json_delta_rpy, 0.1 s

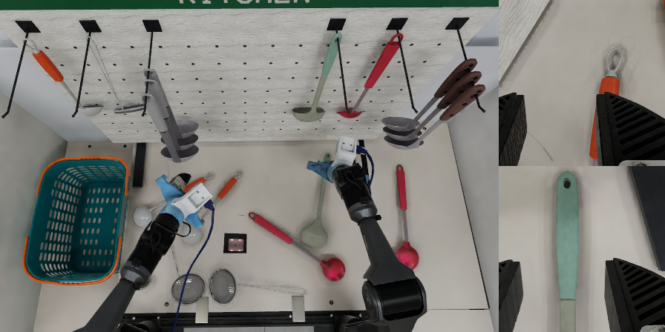R 446 -260 101, 40 -11 -91, -27 -96 -1, 43. L 395 151 140, 69 -17 -70, -65 -56 -51, 35. Camera 148 4 1021, 32 -2 -95, -2 -100 1

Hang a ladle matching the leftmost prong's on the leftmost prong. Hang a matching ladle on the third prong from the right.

{"right": {"position": {"x": 0.5, "y": -0.4, "z": 0.2}, "grip": 0.46}, "left": {"position": {"x": 3.8, "y": 1.0, "z": -4.3}, "rotation": {"roll": 1.1, "pitch": 0.7, "yaw": -0.1}, "grip": 0.36}}
